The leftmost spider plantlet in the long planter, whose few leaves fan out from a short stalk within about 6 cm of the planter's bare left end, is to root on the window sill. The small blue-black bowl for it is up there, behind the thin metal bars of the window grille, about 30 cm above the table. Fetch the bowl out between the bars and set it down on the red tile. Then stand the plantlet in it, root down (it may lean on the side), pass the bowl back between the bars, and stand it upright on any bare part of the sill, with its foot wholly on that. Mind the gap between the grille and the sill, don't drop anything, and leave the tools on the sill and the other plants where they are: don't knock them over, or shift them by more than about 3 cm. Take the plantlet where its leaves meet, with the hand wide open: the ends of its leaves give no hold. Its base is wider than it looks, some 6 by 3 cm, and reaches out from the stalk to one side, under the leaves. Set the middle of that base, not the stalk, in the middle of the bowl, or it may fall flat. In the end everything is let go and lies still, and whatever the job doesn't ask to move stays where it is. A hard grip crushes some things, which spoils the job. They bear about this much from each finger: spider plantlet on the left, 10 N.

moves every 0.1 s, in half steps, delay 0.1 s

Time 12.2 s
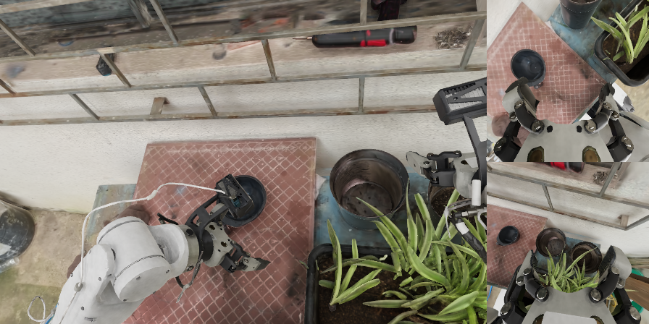C558 R543632328491561579600501510121e561633206 L469667301548583529556497417119e374645260

L589486457480492550500e601248774
L588502455480486556500e663266687
L593508458482482555500e697304601
L588514470489484543500e675378522
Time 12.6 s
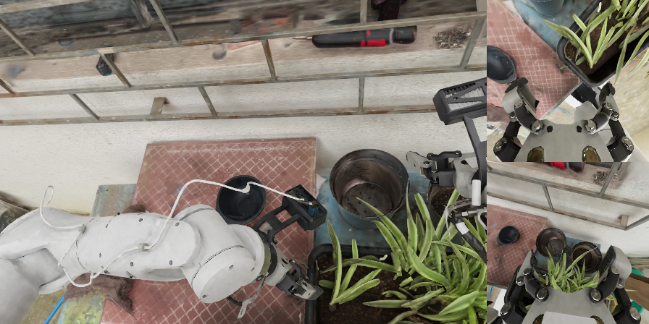C558 R543632328491561579600501510121e561633206 L487667287520597512561497421120e392617292

L575522471490488529500
L549522472489490517500
L531516483494494510500
L513508495497496505500e523482495
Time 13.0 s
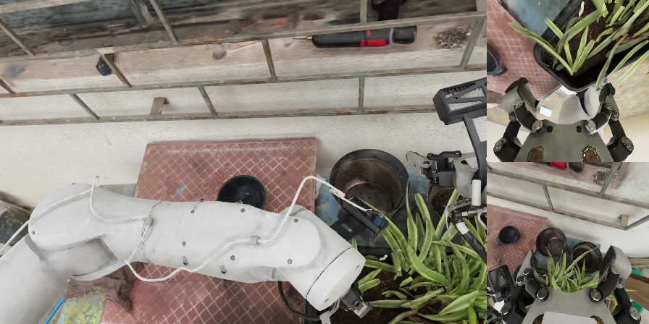C558 R543632328491561579600501510121e561633206 L499672280505600506566501425120e415604292

Le508484500
L500498508
hold
hold
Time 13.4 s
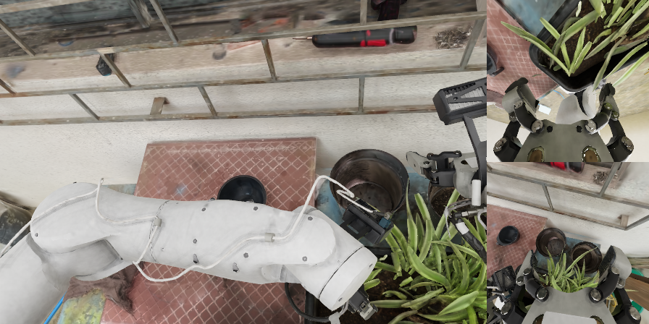C558 R543632328491561579600501510121e561633206 L499672280504600506567502425120e417603291

L499506504500500500491
L498512502500500500491
L498526502500500500468
L498536502500500500473e502498500
L496542501500500502460e502496500
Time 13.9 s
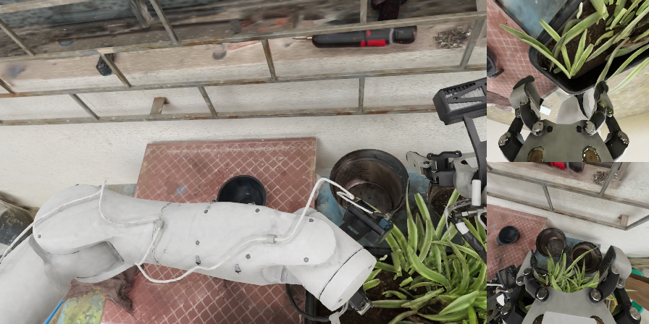C558 R543632328491561579600501510121e561633206 L499676280505600505567500425088e417605291

L494538510502500502470
L498538502500500500474
L498542498498500500487
L498538498498500500494e503508495
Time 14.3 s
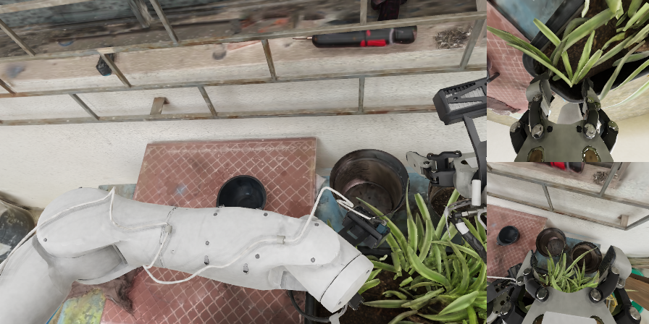C558 R543632328491561579600501510121e561633206 L499684282505600507567502425052e417606291

L499532496e505502497
L498520502
L498512500
L500506498
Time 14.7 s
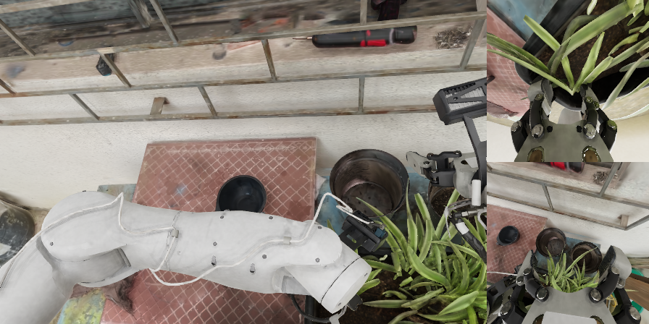C558 R543632328491561579600501510121e561633206 L498688282505600507567502425051e418607290

L500504498
L500504498
L500504498
L500504498
L498502498
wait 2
L500500498500500502495
L500498498500500502495
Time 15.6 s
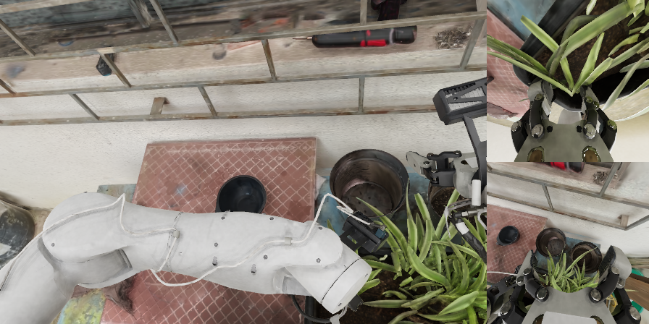C558 R543632328491561579600501510121e561633206 L499689281504600506566502425049e418607290

L500498500500500500495
L500498502502498500495
L502498502502500500495
L502496500500502498495
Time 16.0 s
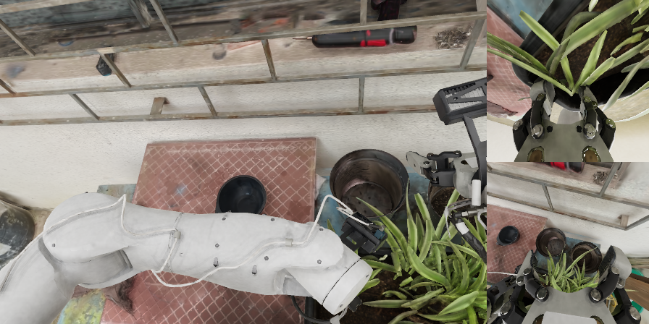C558 R543632328491561579600501510121e561633206 L498689281504600506567502426041e418607290

L502496500500500498495
L502496500500500500495
L502498498500500500495
L502498500500500500495
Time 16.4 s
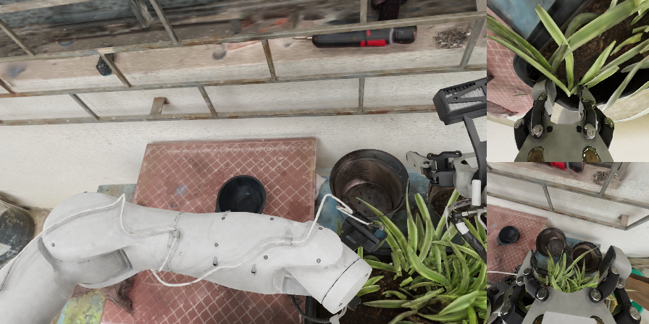C558 R543632328491561579600501510121e561633206 L498688282504600506567502426035e418607290

L500500500500500500495
L500500500500500500495
L500500500500500500495
L500500500500500500495
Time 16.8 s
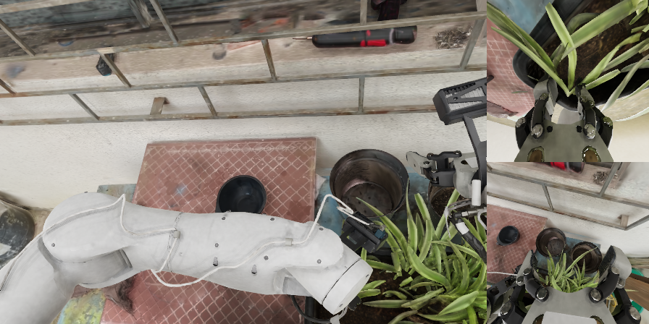C558 R543632328491561579600501510121e561633206 L498688282504600506567502426030e418607290

L500500500500500500495
L500500500500500500495
hold
hold
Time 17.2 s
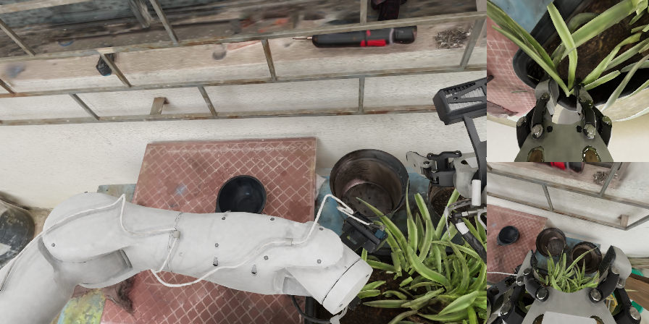C558 R543632328491561579600501510121e561633206 L498688281504600506567502426026e418607290

hold
L500496500
L500490500
L500462500
L500438502
L500424508502504498500
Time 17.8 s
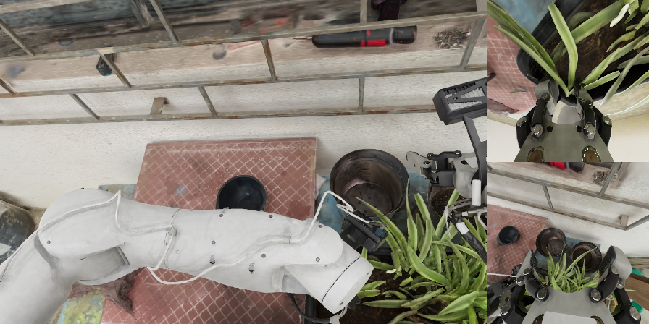C558 R543632328491561579600501510121e561633206 L498682281503600506567502426025e417603291

L496422511
L483438526500516500500e483434522
L470456542500526500500e471434525
L451478566504534501500
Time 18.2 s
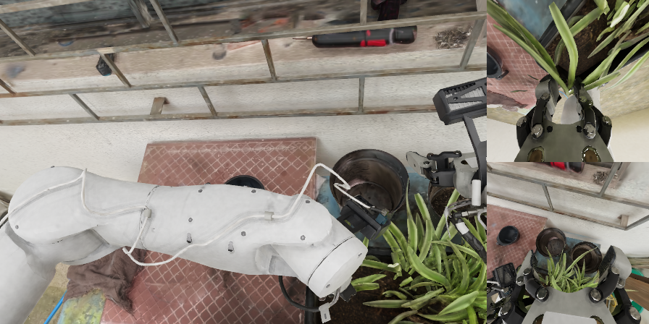C558 R543632328491561579600501510121e561633206 L494669287505600504555501416025e412592296

L442492569503542503500
L436500570501544504500
L438500571500544502500
L436500572500544502500e450462513
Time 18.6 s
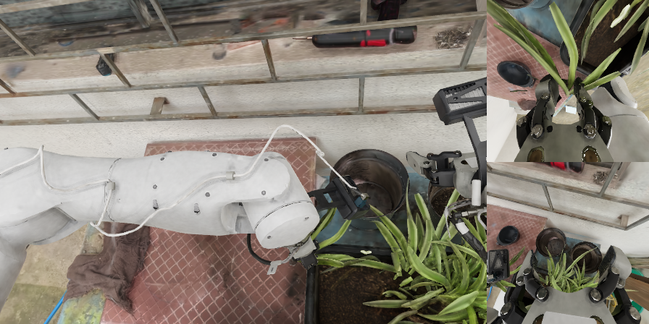C558 R543632328491561579600501510121e561633206 L483668299505600503528502404025e403587300

L436502570501544504500e453460511
L433508577503538503500
L435516576502532502500
L433526583502522502500
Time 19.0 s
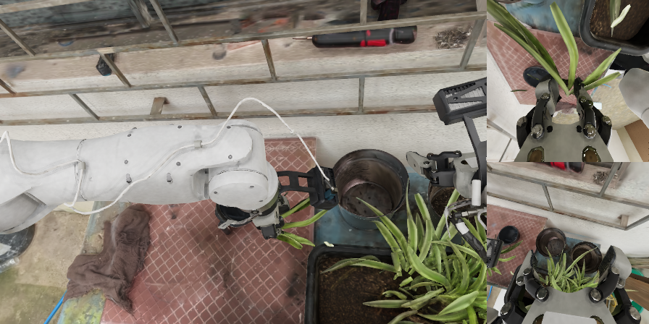C558 R543632328491561579600501510121e561633206 L470670313505600502496502400025e394583302

L433536583500516502500
L430548581498510502500
L428556582500504502500
L433558575
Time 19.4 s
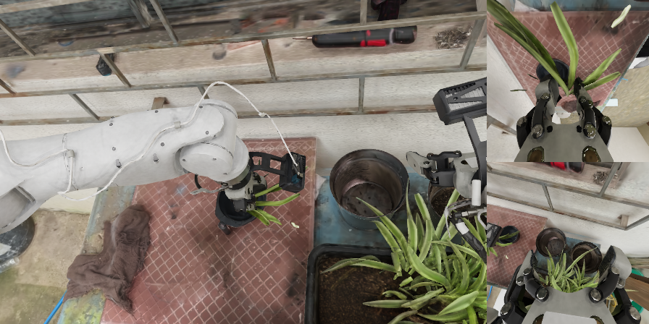C558 R543632328491561579600501510121e561633206 L455680331505600502485503401025e387586302

L439556565
L457540547
L470526531
L487512515
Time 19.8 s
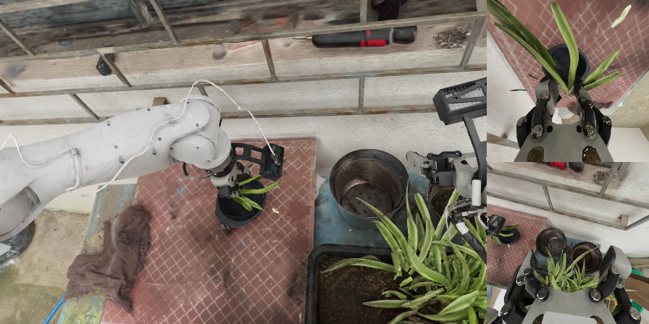C558 R543632328491561579600501510121e561633206 L448686338504600502486502401025e385590302

L492506508
L495502505
L495502505
L495502505
L495502505
L497502503
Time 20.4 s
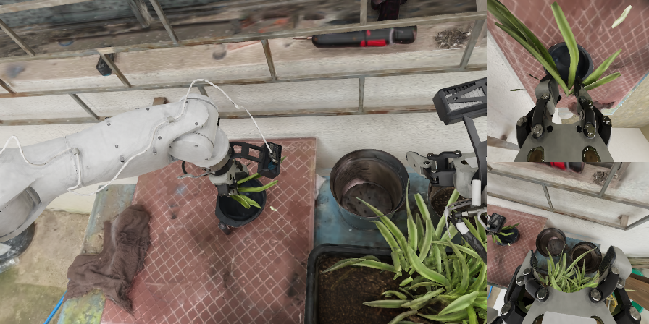C558 R543632328491561579600501510121e561633206 L448686339504600502486502401025e385590302

hold
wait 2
L498514500
L498526498
L497548495500500498500
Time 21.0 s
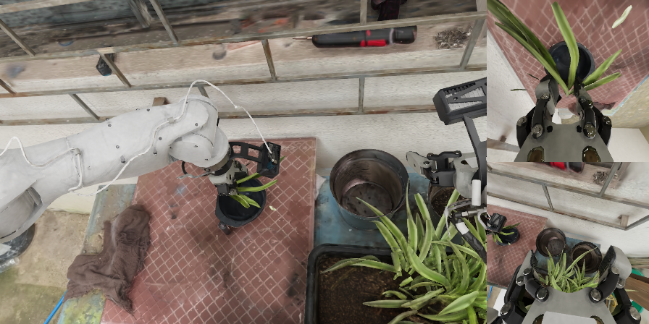C558 R543632328491561579600501510121e561633206 L447689340504600502487503401025e385592302

L499564494501500496500
L496564493
L498554492
L501540496
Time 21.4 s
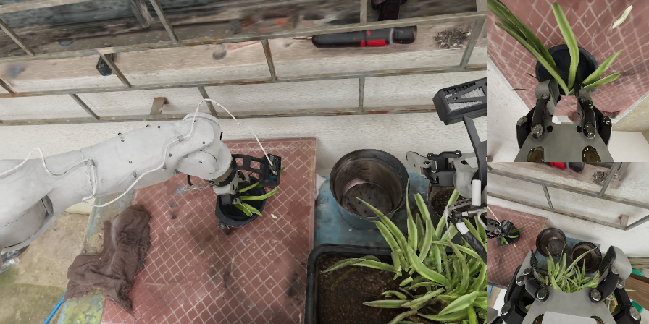C558 R543632328491561579600501510121e561633206 L447701339506600503487504401025e386598301

L502532498e503528493
L503520497e501522496
L505512495
L504504499
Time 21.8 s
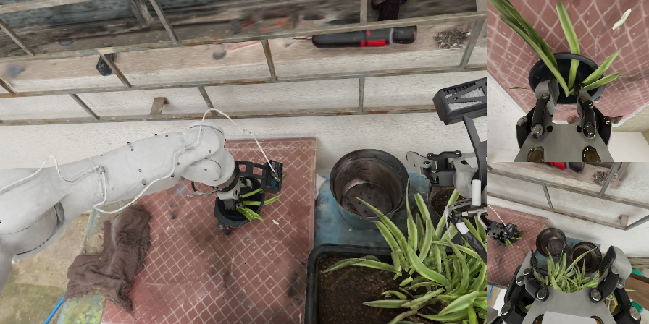C558 R543632328491561579600501510121e561633206 L446706339506600503487503401025e387602300

hold
L504500499
L503500497
L503498497
L504498499
L504500499
hold
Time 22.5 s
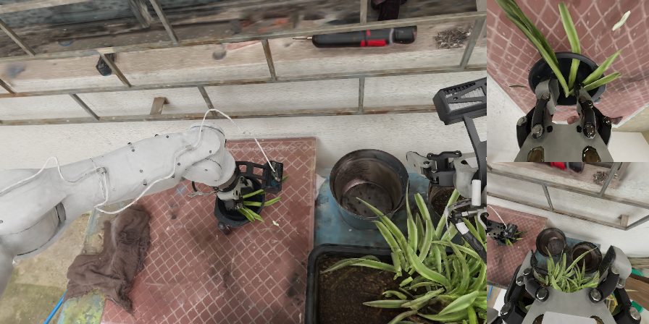C558 R543632328491561579600501510121e561633206 L447706339506600503487503401025e387602300

hold
hold
hold
L500500500500500498519
L500500500500500498519
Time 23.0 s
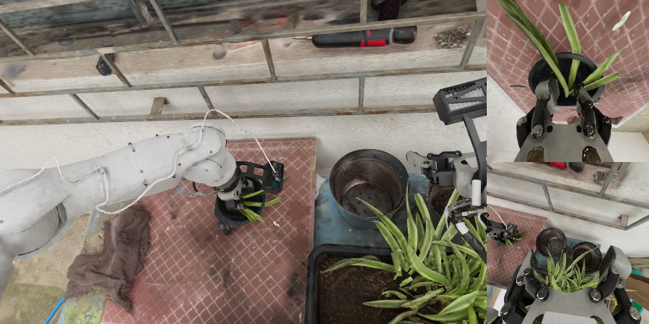C558 R543632328491561579600501510121e561633206 L447706339507600503487503401031e387602300

L498500500500500500512
hold
hold
hold
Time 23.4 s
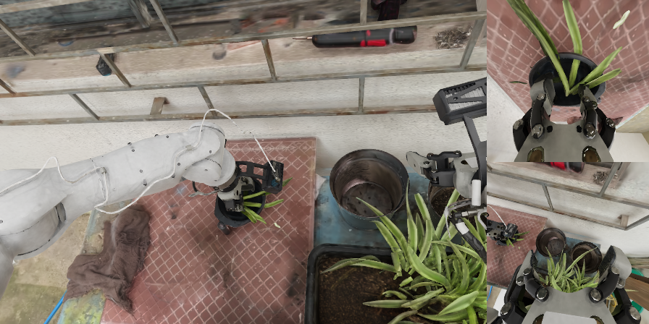C558 R543632328491561579600501510121e561633206 L447706339506600503487503401043e385602300

hold
L500490498501498496500
L500480498503496493500
L500460498507492484500
L502444498509488477500
L491448488511486475500
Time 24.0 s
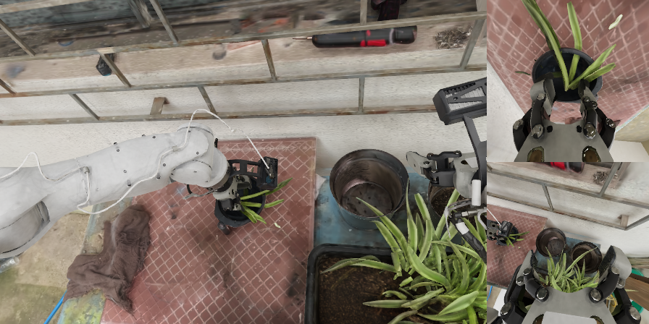C558 R543632328491561579600501510121e561633206 L446700339516598508495508400043e376599300

L488456474512484471500
L476470456511482469507
L468478448513480466507
L463488437512480464508e381522437
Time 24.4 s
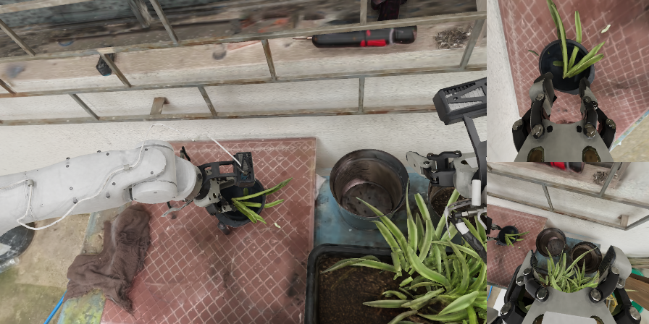C558 R543632328491561579600501510121e561633206 L442692335535591522513519403049e355597294

L460492433512478464505e389526427
L465496436510478463506
L468498442510480463500
L470508447510478465500
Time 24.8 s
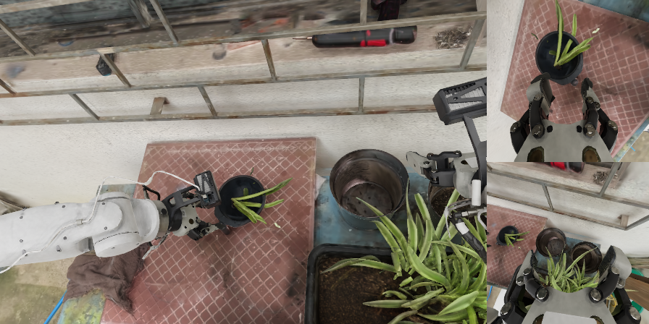C558 R543632328491561579600501510121e561633206 L435690325555572542537524410056e335602279

L472514451510476465500
L478518458510478465500
L481524463511478467500
L486530473511476467500
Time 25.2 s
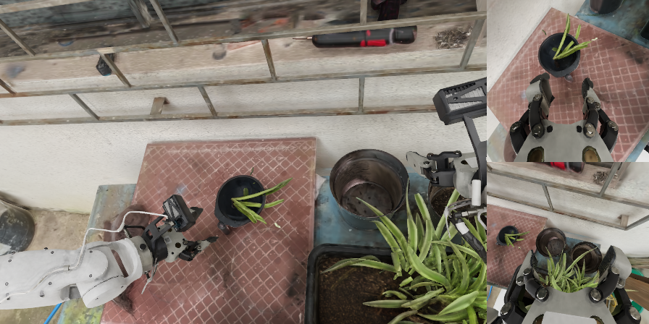C558 R543632328491561579600501510121e561633206 L433690319564553556555520419056e329607270

L484540483511476467500
L487542489511476467500
L488542491511476469500e522578462
L490538490510478471500e524572460
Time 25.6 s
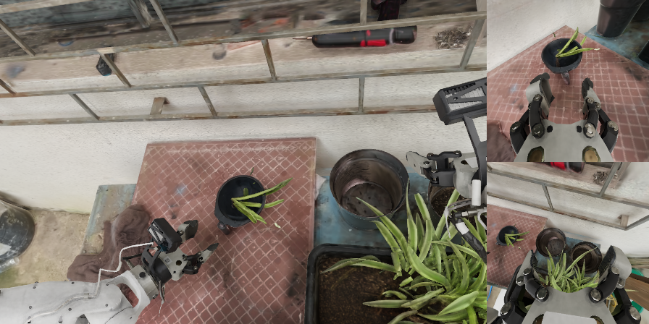C558 R543632328491561579600501510121e561633206 L431696318563527573573510433056e332620264

L488536492509480475500
L493526495507486484500
L495520497504492491500
L496510501
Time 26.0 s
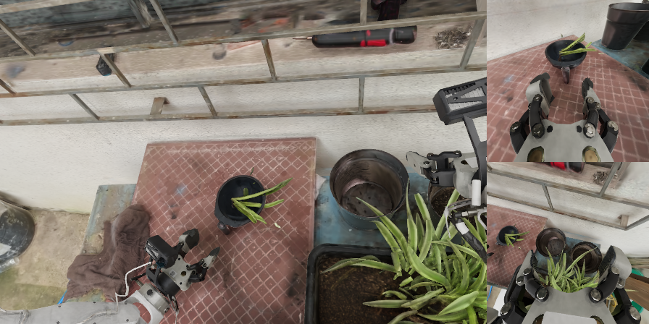C558 R543632328491561579600501510121e561633206 L430699317559517579579504439056e335629259

L496506501
hold
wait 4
L505504511
L510506518
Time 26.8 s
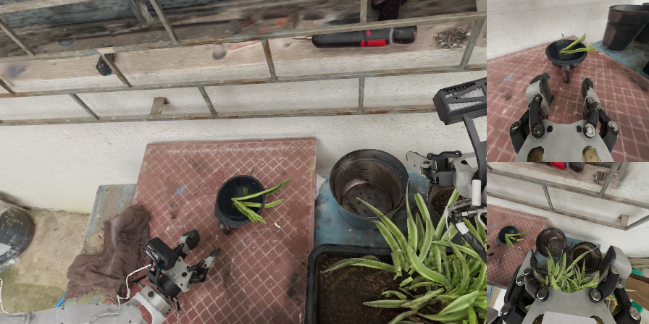C558 R543632328491561579600501510121e561633206 L430700317559517579580504440056e337630259

L520508534500500500491
L527512545500500500491
L526508541502500500486
L521504530500500500490
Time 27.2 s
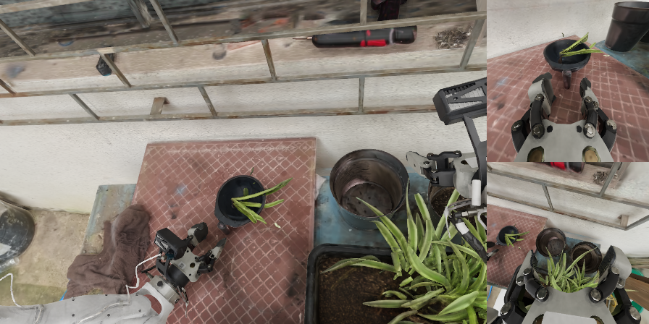C558 R543632328491561579600501510121e561633206 L435702324559517579580504440045e340632261

L513504520500500500492
L507500515
L504500507500500500462
L503498505500500500463
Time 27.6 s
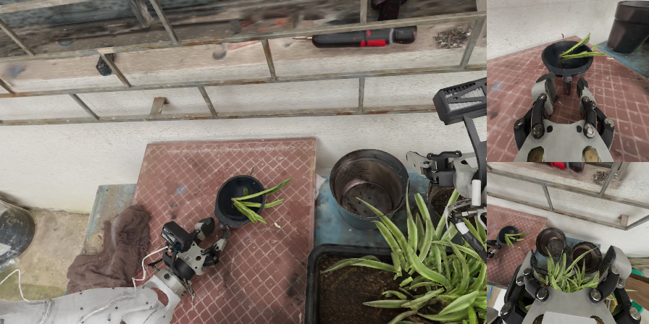C558 R543632328491561579600501510121e561633206 L437703327559517579580503440020e343633263

L501498504500500500477
L501498504500500500484
L500498502500500500484
L500498502500500500484
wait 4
L502490500
L502480500
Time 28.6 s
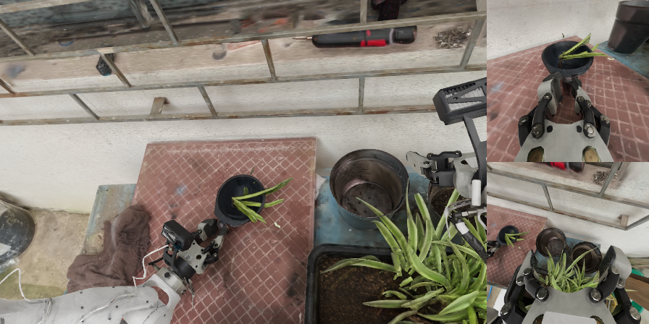C558 R543632328491561579600501510121e561633206 L436702327558518579580504440017e341632263

L498450502
L497428503
L492404508502498498490
L488390511
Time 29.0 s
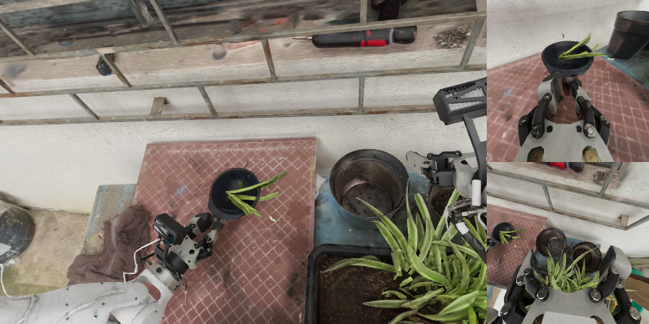C558 R543632328491561579600501510121e561633206 L434691328557518580581504441017e336626263

L485382516502498498490
L482380519e453444482
L483380516502498498490e456446477
L481380515502496498490
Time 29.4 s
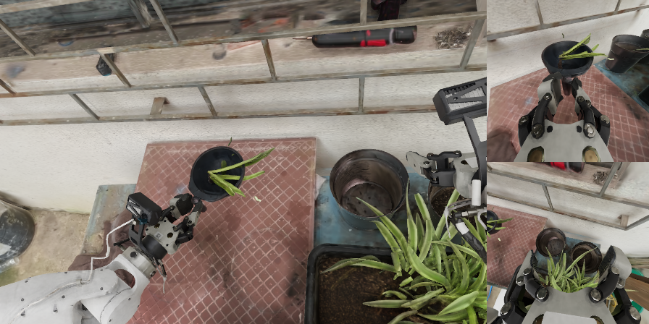C558 R543632328491561579600501510121e561633206 L430668332556518581582504443017e327614262

L483380514502496498490
L483376516
L485380516503498497490
L486382518504496499490
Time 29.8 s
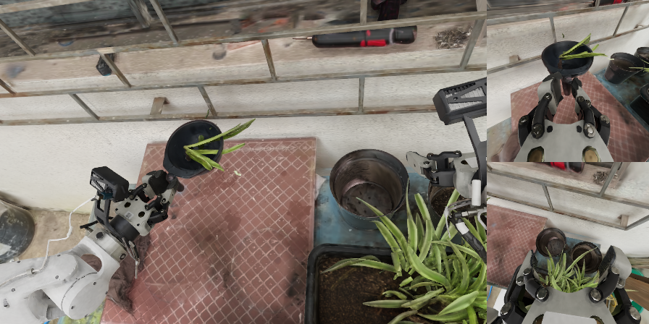C558 R543632328491561579600501510121e561633206 L425646336553518583584503445017e320602258

L492390520
L497396523
L501416522
L505432521e497494497
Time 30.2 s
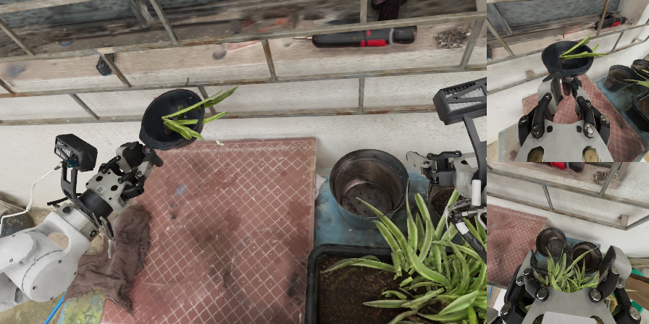C558 R543632328491561579600501510121e561633206 L423627341552518584584504447017e318594256

L505456513e500502500
L506472507
L506490499
L505494497
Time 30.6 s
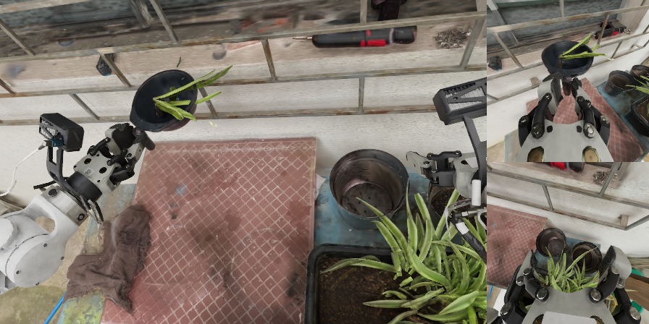C558 R543632328491561579600501510121e561633206 L423621344552517584585504447017e317594256

L505498495
L505498495
L505498497
L505498497
L505498497
L503498497
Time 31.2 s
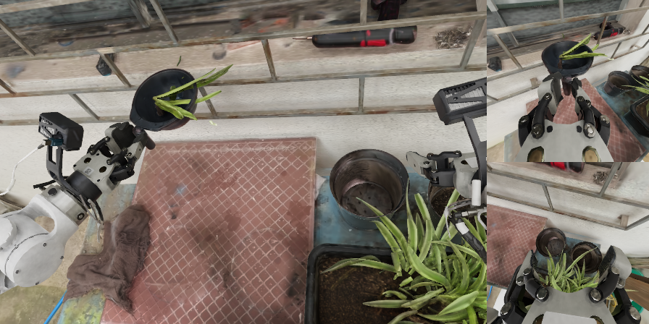C558 R543632328491561579600501510121e561633206 L424621344552517583584504446017e317594256

hold
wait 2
L501498512
L503498524
L502500553
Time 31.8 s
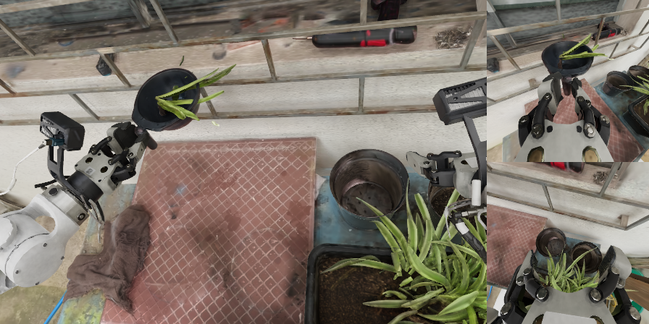C558 R543632328491561579600501510121e561633206 L426620344554517583584504445017e319595258

L501502576
L501500586
L501500588
L502500590
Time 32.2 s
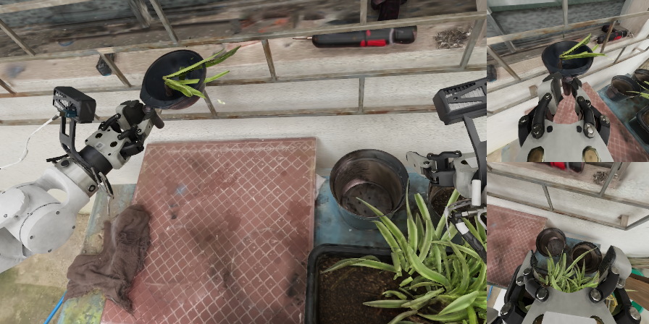C558 R543632328491561579600501510121e561633206 L428620359554517583583504445017e323599265

L502500590
L502500590
L499500588e539530538
L499500588e541530538
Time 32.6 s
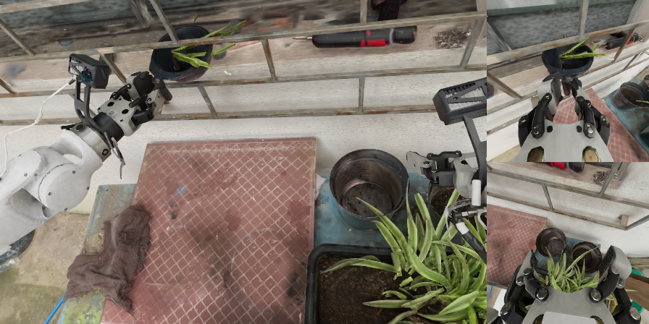C558 R543632328491561579600501510121e561633206 L430620375554517583583505445017e330604274

L499504588
L498514572
L495518559
L494532538
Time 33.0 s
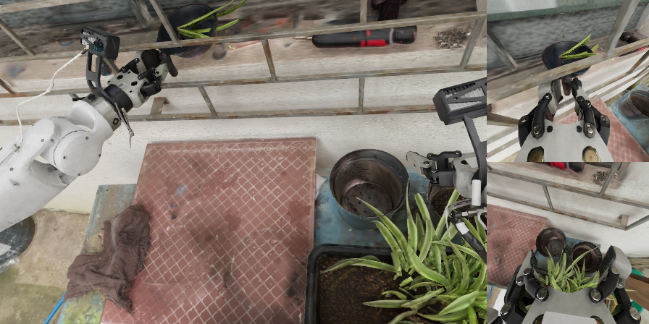C558 R543632328491561579600501510121e561633206 L432621389554516583584504445017e337608280

L493538524
L492534512
L491532506
L491524506
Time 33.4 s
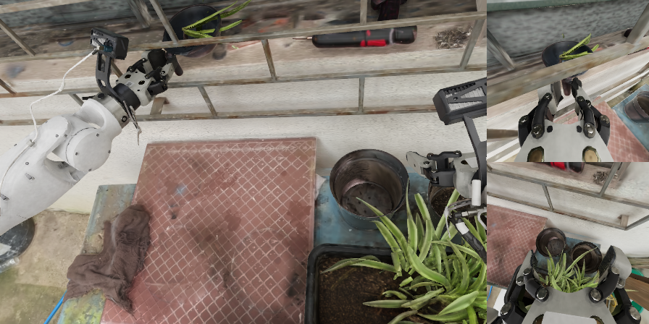C558 R543632328491561579600501510121e561633206 L432626391553516583584504446017e339609281

L493518506
L493514504
L493510504
L493510504
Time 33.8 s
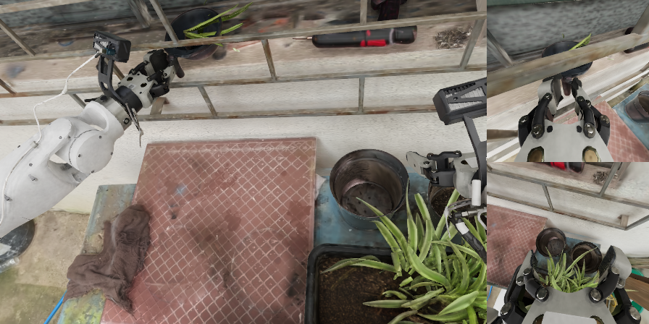C558 R543632328491561579600501510121e561633206 L432627391553516583584504446017e340610281

L493508506
L491508506
L493508504
L496504501
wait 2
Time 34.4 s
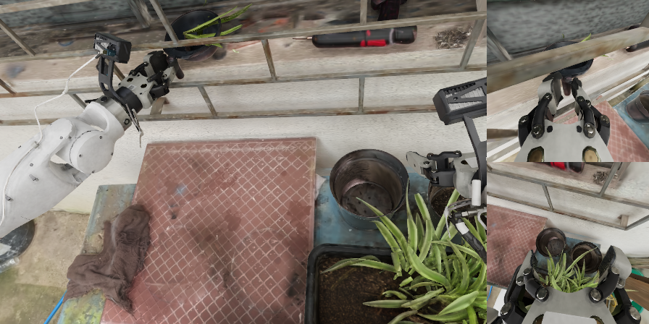C558 R543632328491561579600501510121e561633206 L431628392553517583584504446017e340610281

hold
L498500500500498500524
L498500500500498500524
L502500500500500500519
L502500500500500500505
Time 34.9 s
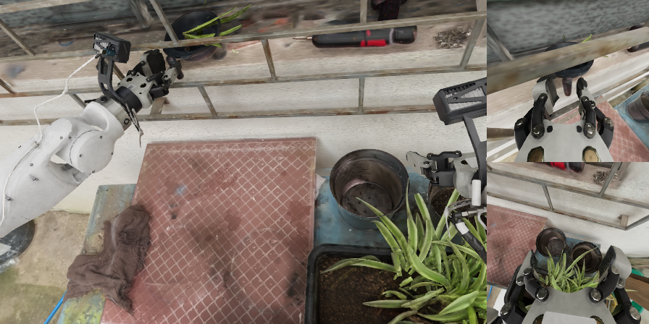C558 R543632328491561579600501510121e561633206 L431628392552517584585504447039e340610281

hold
hold
hold
L496498491
L492496481
